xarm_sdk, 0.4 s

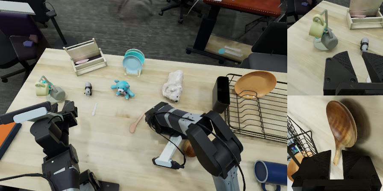R 277 -142 26, 16 -77 -62, 14 64 -76, 21. L 268 414 187, 85 45 -27, 47 -88 0, 29. Camera 11 49 758, 51 8 -86, 15 -99 0
right.set_servo_cartesian([277.4, -141.8, 25.7, -129.4, 12.2, -177.7])
right.set_gripper_position(188)
left.set_servo_cartesian([268.4, 414.0, 186.7, 179.2, -74.4, 28.8])
left.set_gripper_position(265)

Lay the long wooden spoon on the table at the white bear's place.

right.set_servo_cartesian([275.6, -143.9, 27.8, -128.7, 11.6, -177.4])
right.set_gripper_position(187)
left.set_servo_cartesian([268.4, 414.0, 186.8, 179.3, -74.4, 28.7])
left.set_gripper_position(270)
